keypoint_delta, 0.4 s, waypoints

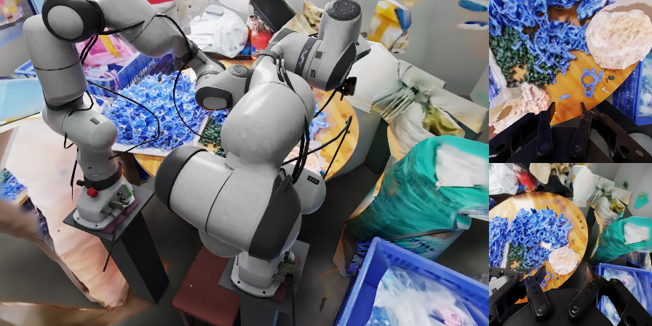R 252 512 811, 16 87 47, 93 2 -36, 88. L -18 780 830, -1 100 6, 83 4 -56, 58. Camera 920, 0 71 71, 100 0 0

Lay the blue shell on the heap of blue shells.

L552569483500496489507503482
